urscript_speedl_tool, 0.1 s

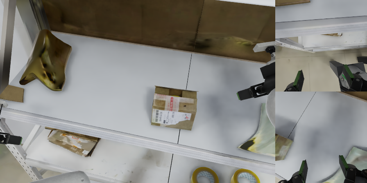R 348 571 516, -18 84 52, 94 -1 33, 74. L -449 750 462, 10 89 45, 98 -2 -18, 88. Camera 1143, 0 74 67, 100 0 0

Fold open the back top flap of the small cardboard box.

speedl(in_tool([0.066, -0.113, -0.002, 0.42, 0.13, -0.53]), a=5) # right
rq_move(68) # right
speedl(in_tool([0.000, 0.000, 0.000, 0.00, 0.00, 0.00]), a=5) # left
rq_move(0) # left
